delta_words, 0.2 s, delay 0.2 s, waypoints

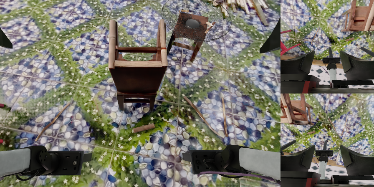R 350 225 224, -1 88 48, 100 1 1, 87. L -359 231 233, 1 88 48, 100 0 -1, 87. Camera 899, 2 92 40, 100 -2 0

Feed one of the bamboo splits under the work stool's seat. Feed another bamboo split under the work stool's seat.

R right 10 down 23 away 1 tipnear 1 cw 8 tipleft 5 close 5 L left 19 down 47 away 20 tipnear 6 cw 3 tipleft 1 close 7
